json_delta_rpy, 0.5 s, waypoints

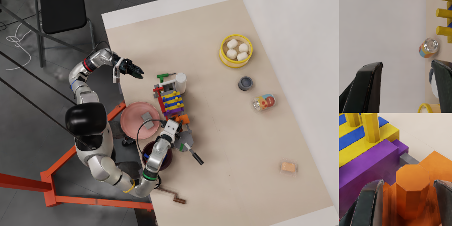R 346 7 161, 61 71 -36, 76 -66 -1, 32. L 232 217 244, 74 -67 -9, -18 -7 -98, 31. Camera 224 -340 1413, 7 29 -95, 97 -24 0

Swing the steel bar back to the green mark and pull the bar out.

{"right": {"position": {"x": -5.6, "y": -16.7, "z": 46.1}, "rotation": {"roll": -1.0, "pitch": -6.3, "yaw": 1.1}, "grip": 0.47}, "left": {"position": {"x": 0.1, "y": 0.1, "z": 0.2}}}
